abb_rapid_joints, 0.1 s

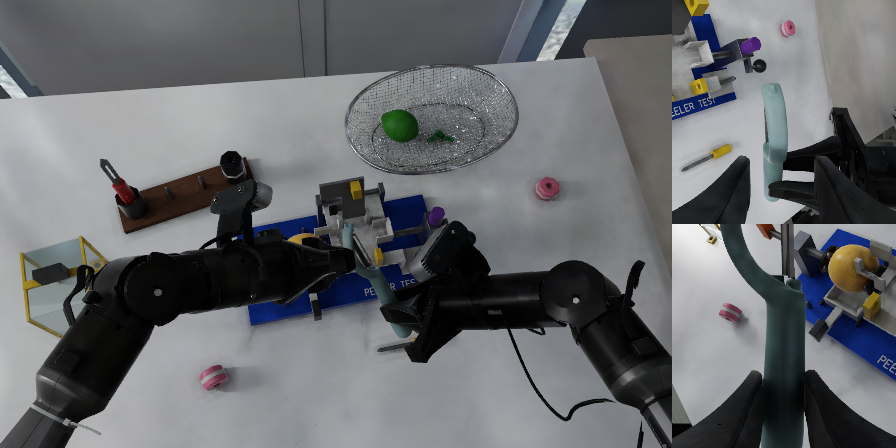R joints 16 80 -54 53 55 -56, 269 -79 225, 22 71 -67, 73 -57 -37, 22. L joints -31 86 -76 -45 49 -8, 300 -1 306, 29 -73 -62, -19 -67 71, 36. Camera 84 9 893, 41 -3 -91, -7 -100 0
T_ROB_R: MoveAbsJ [15.7,79.5,-54.1,53.5,55.1,-55.9], vmax, fine, tool0;
T_ROB_R: g_MoveTo 22.2;
T_ROB_L: MoveAbsJ [-31.4,85.7,-75.6,-44.9,49.3,-8.5], vmax, fine, tool0;
T_ROB_L: g_MoveTo 36.1;

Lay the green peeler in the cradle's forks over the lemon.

T_ROB_R: g_MoveTo 0.0;
T_ROB_L: MoveAbsJ [-35.2,88.8,-75.2,-43.4,42.6,-10.7], vmax, fine, tool0;
T_ROB_L: g_MoveTo 35.0;
